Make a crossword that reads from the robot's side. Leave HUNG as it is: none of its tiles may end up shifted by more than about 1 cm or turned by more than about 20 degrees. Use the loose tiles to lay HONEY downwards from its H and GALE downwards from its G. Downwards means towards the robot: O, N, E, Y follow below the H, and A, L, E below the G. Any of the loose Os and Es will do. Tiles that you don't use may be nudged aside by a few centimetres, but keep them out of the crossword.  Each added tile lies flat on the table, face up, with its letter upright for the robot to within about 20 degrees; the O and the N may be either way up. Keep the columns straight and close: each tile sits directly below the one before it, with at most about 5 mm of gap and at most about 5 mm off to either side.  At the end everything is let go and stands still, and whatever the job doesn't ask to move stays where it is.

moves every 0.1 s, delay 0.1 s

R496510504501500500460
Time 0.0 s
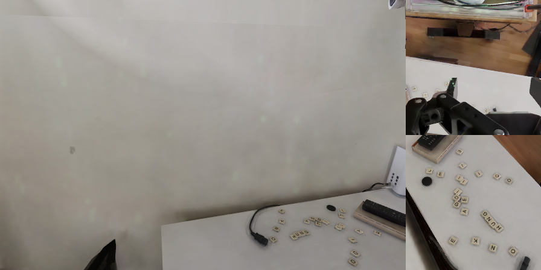C519 R603509335507596472408495461088e645438246

R493520508502500501460
R488533513503500501460
R485541515503500501460
R483545515503500500464
R486533510502501500473
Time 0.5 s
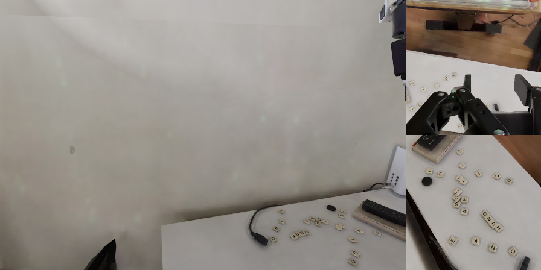C519 R600521340506597476408496460043e643437249

R485533510501501500483
R484533512502502501492
R481538514503502501500
R484530510
R484532510
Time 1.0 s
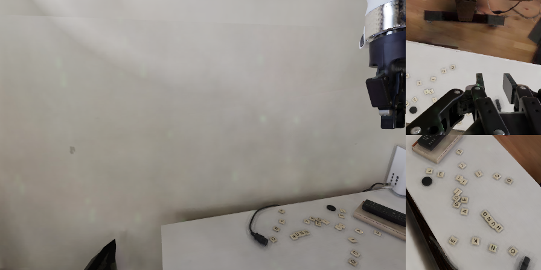C519 R596534345506598479409497459030e640435256

R483534512502502501500
R481539514502502502500
R484531509
R484533510501502501500
R483534512502503501500
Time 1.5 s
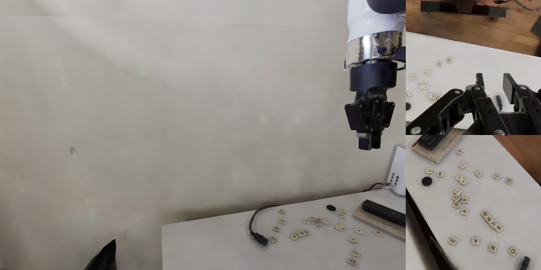C519 R592545350505598481409497459030e637434263

R481539514502503501500
R484531509
R483533510501502501500
R482535512502502501500
R481539514502502501500
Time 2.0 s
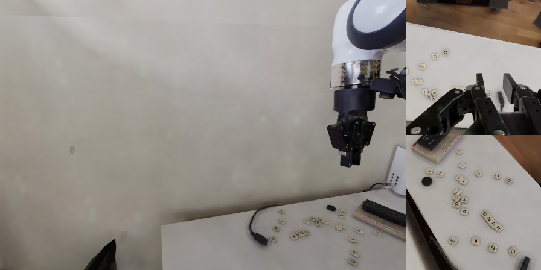C519 R587559355504599484409497459030e631434274

R484531510
R484533510501502500500
R483534513502503501500
R481538517503502501500
R484530513
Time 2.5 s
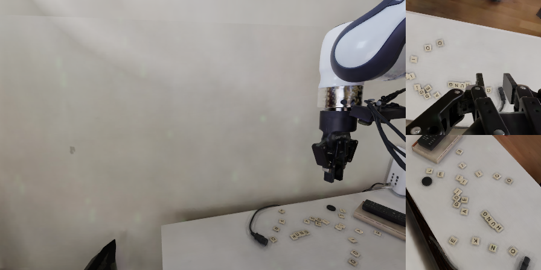C519 R582572359503599487409497460030e626436285

R484532514
R482534517501502500500
R480538520502502500500
R484531516
R484534517502502499500
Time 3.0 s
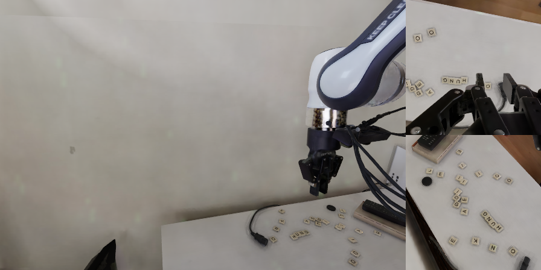C519 R577585364501599489408497461030e620440296

R483535519
R481539521503501499500
R485531517
R485534518
R484537519502501500500
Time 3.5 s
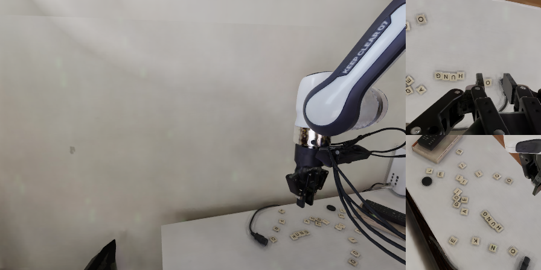C519 R573597368501600491408498461030e614446307

R482541522503501500500
R486533518
R486535518502501499500
R485537520503501499500
R484540523503502499500
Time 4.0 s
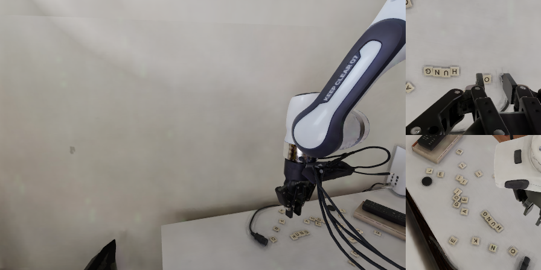C519 R568608373500600494408497461030e609453316

R487533519503501499500
R488533518503501499500
R490529518503501499500
R490527517503501499500
R491524516
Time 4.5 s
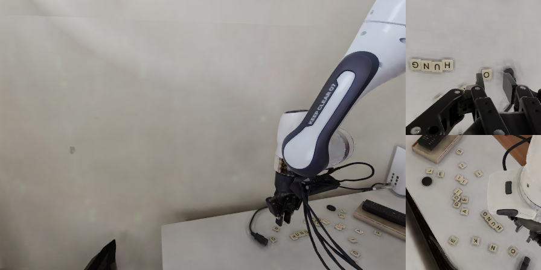C519 R564619377499600496408498461030e604462323

R493519514
R494516512
R496514510503501499500
R496513509503501499500
R497512508503501499500
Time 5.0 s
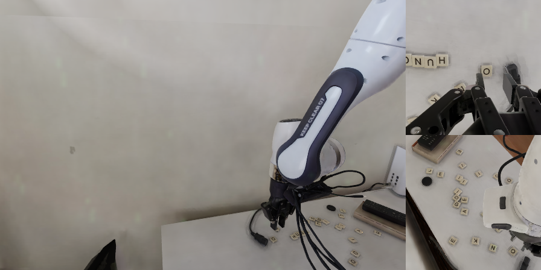C519 R562625380499600498408498461030e601467327

R497512507503501499500
R498509507
R498506507
R498504508
R498502508
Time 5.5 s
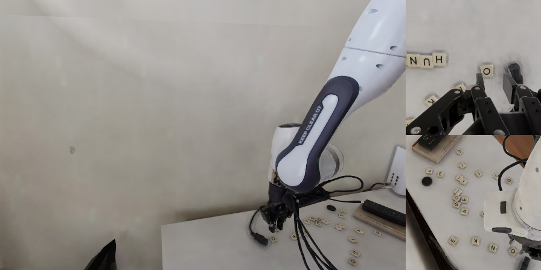C519 R561628380498600500408498461030e600469328

R499502507
R499502505
R500502504
R500502504
R500502503
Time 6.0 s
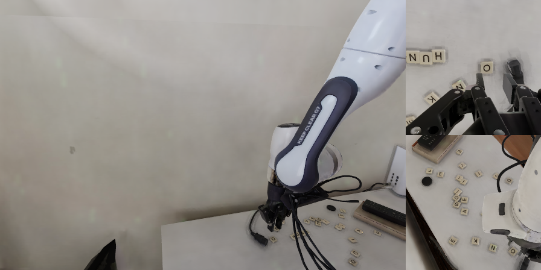C519 R561628382499600501408499461030e599470328

R500501502
hold
hold
hold
hold
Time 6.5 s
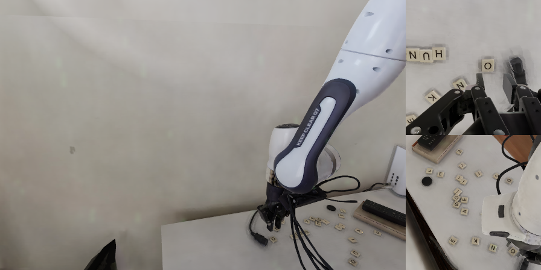C519 R561628382499600501408500462030e599470328

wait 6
R500502499
R501505498
R501508498
R501511497
R500512498
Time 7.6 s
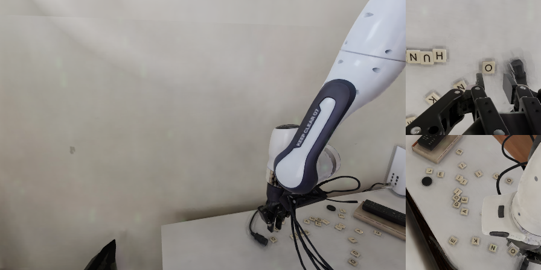C519 R561629382500600500408500462030e599471328

R500513499
R498511501
R498511501
R498511501
R498512501
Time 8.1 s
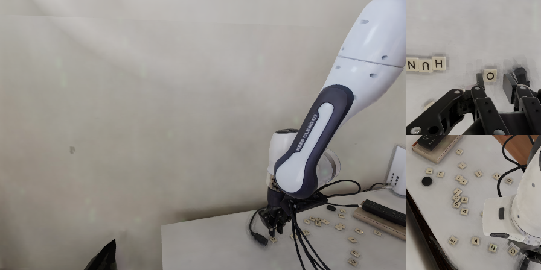C519 R562632380501600499408500462030e598473329

R498512501
R498512502
R498513503
R497511504
R497510504
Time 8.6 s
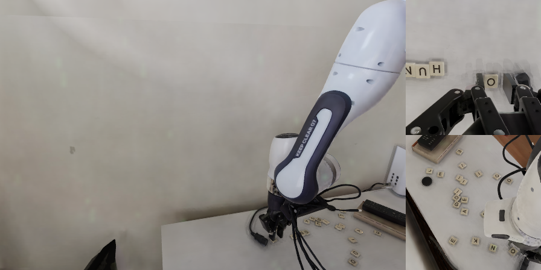C519 R562636379501600498408500462030e597475330

R497509504
R497508504
R498507504
R498507504
R498506503
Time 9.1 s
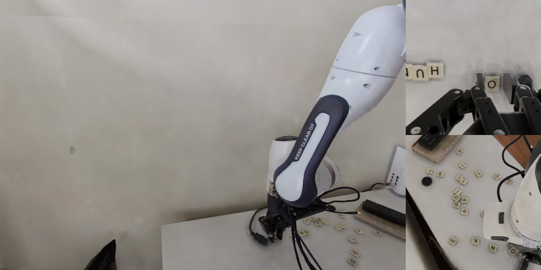C519 R562637380501600499408500462030e597476331

R498506503
R498506503
R497506503
R497507504
R498507504
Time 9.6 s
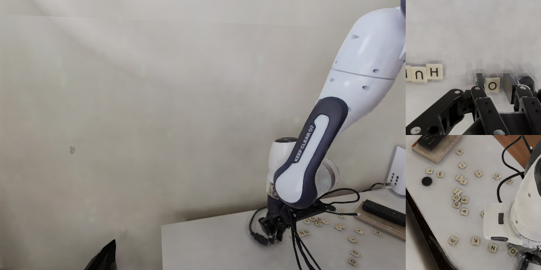C519 R562639380501600499408500462030e596477331

R498507504
R498507503
R498506503
R498506503
R498506503
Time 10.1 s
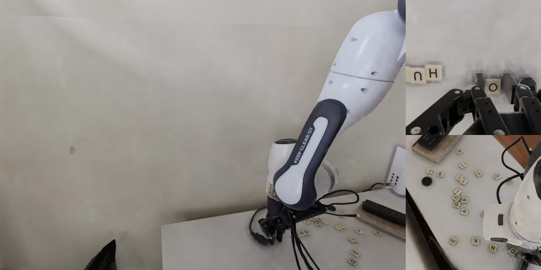C519 R562639380501600499408500462030e596478332

R498505503
R498505503
R498505503
R498505503
R498505502
R499505501
R500500500
hold
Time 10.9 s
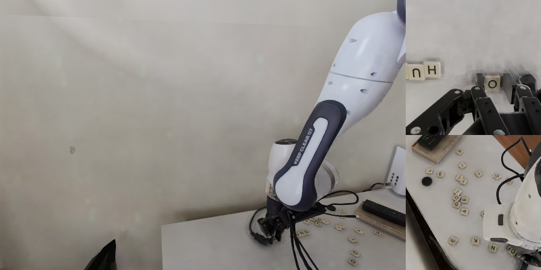C519 R561639381500600501408500462030e596478332

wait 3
R500499499
R500499499500500500470
R501499499500500500470
R500499499499500500474
R500497497499500500482
R500497497499500500483
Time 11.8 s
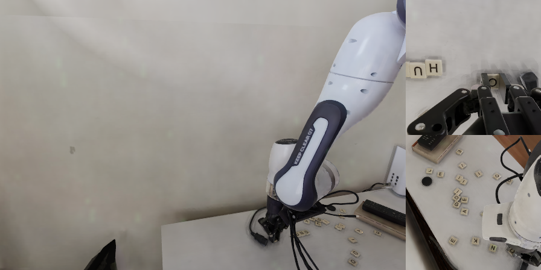C519 R562639381500600501408500462018e597477331

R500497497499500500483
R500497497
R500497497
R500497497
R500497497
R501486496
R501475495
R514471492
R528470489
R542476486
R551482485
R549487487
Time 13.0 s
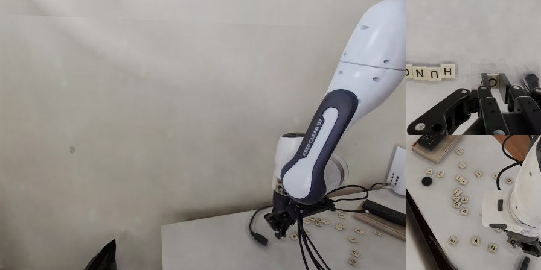C519 R570633379501600500407500464018e600472330

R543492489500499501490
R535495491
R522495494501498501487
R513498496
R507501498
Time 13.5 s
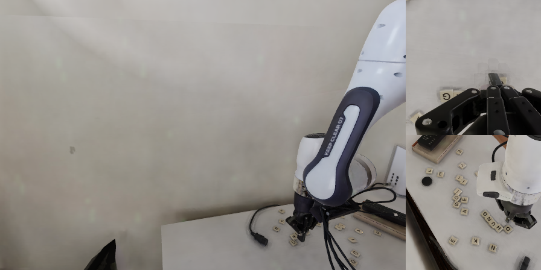C519 R582634375501600499406500466000e606469331

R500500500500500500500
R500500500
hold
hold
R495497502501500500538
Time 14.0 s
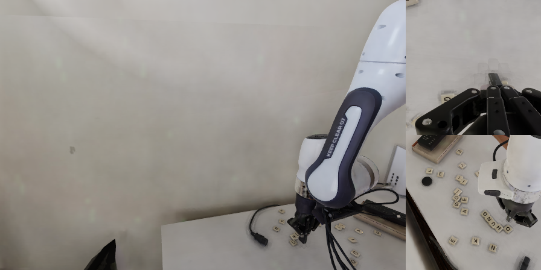C519 R582634375501600499406500465002e606469331

R490494503501501501538
R487495503501501501535
R487495505502502501526
R489499505502503501517
R491503506501503501508
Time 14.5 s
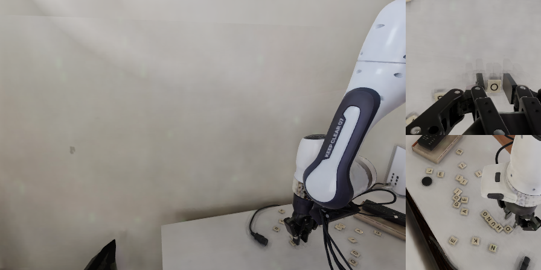C519 R579634374501600499406500465038e605470331

R494507506
R496510507
R497510507
R497510507
R497510507
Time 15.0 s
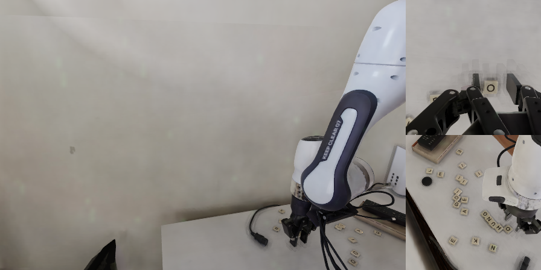C519 R579636374501600499406500466038e604471331

R497509507
R497509507
R497508507
R497507507
R497506508
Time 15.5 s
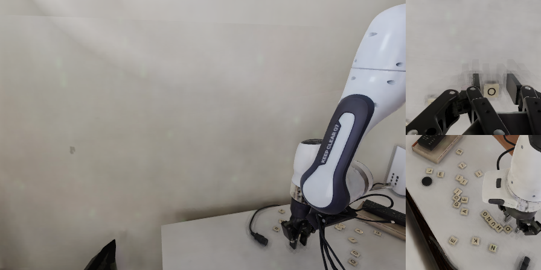C519 R578638374501600499406500466038e603473332

R497505508
R497504507
R497503507
R497503507
R498503506
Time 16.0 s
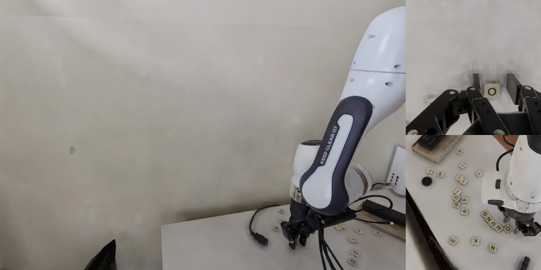C519 R578638375500600499405500467038e603474333

R498502504
R499501502
hold
hold
hold
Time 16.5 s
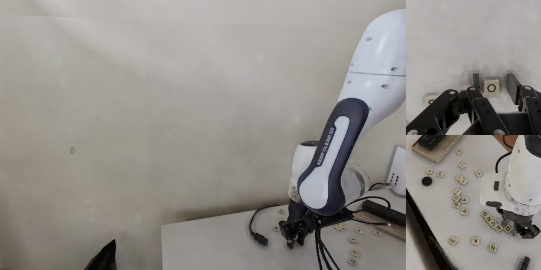C519 R577639376500600500405500468038e602474333

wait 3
R501499500500499500462
R501499499500499500462
R501499499500499500465
R500499499500500500475
R500499499500500500483
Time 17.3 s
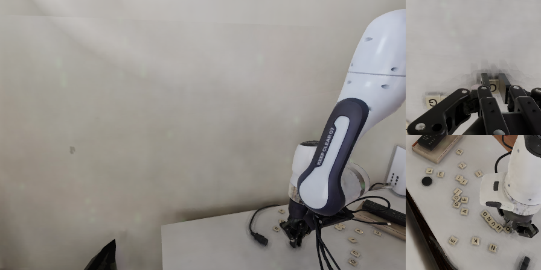C519 R578639376500600500406500467018e603474333

R500499499500500500483
R500499499500500500483
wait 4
R501496499
R501493498
R502488498
R502484497
R502480497
R502478496
R509482494
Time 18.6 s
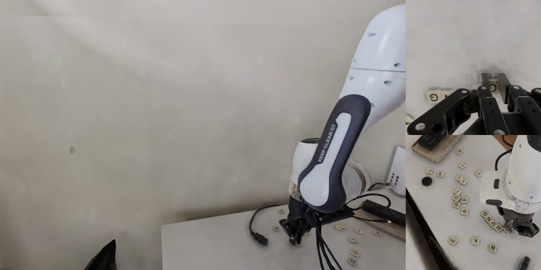C519 R577636377499600501406500467018e603472332

R516486492499498499490
R520492491499498499490
R520496492499497499490
R515500494499497500490
R511503496499497500490
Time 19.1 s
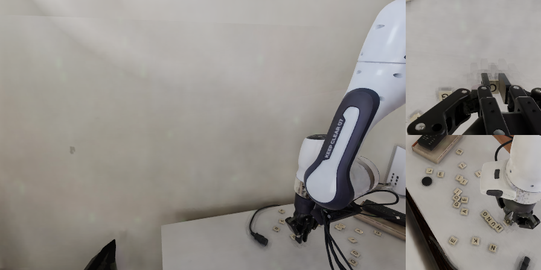C519 R582634375500600501406501465018e604469330

R506506498
R503509500
R501509500
R501511501
R501512502
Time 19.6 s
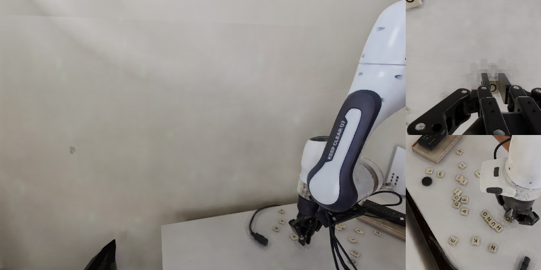C519 R583636374501600500407501464018e605470331

R500512504
R499511506
R498510508
R498508509
R498507510
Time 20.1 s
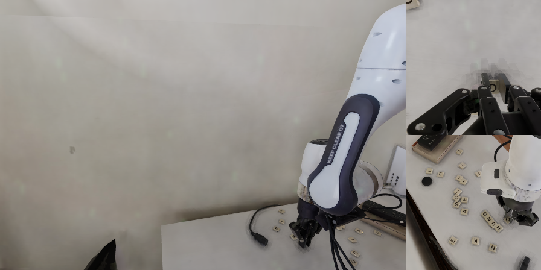C519 R583637374501600500407501464018e604471332

R498506510
R498506509
R499506508
R499506506
R500506505
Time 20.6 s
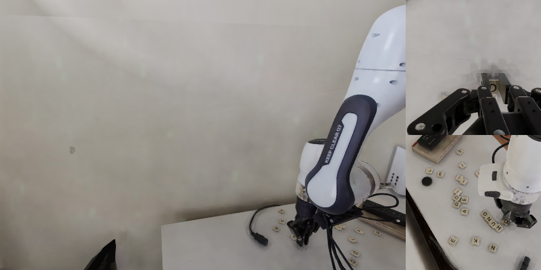C519 R583637376500600501407501464018e604472332

R500506505
R500506504
R500506504
R501505503
R500504502
